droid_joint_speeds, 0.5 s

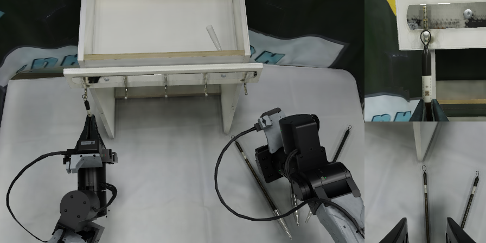R joints 16 87 77 -46 -3 -6, 376 -184 199, 52 21 -83, 39 -92 1, 35. L joints -25 93 34 75 -26 8, 420 191 263, 97 5 25, 5 -100 -2, 7. Camera 79 3 1058, 39 0 -92, -1 -100 0

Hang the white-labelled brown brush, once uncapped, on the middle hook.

[-0.04, 0.22, -0.14, 0.15, 0.00, -0.07, 0.64, 0.00, 0.00, 0.00, 0.00, 0.00, 0.00, 1.00]
